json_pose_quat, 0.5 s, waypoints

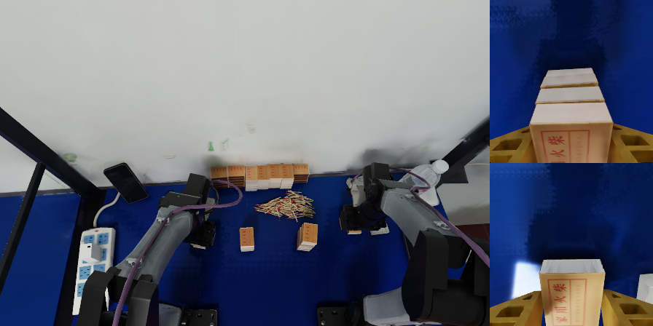R 250 -269 23, 0 0 -100, 0 -100 0, 36. L 217 182 47, 0 1 -100, -21 -98 0, 36. Camera 23 53 846, 47 0 -88, -2 -100 -1
{"right": {"position": [0.250, -0.269, 0.023], "rotation": [0.002, -1.000, 0.001, 0.002], "gripper": 0.036}, "left": {"position": [0.217, 0.182, 0.047], "rotation": [0.003, -0.994, 0.108, 0.002], "gripper": 0.036}}

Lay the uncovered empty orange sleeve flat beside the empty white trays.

{"right": {"position": [0.250, -0.268, 0.016], "rotation": [0.002, -1.000, -0.007, 0.003], "gripper": 0.052}, "left": {"position": [0.217, 0.182, 0.046], "rotation": [0.002, -0.994, 0.106, 0.002], "gripper": 0.068}}
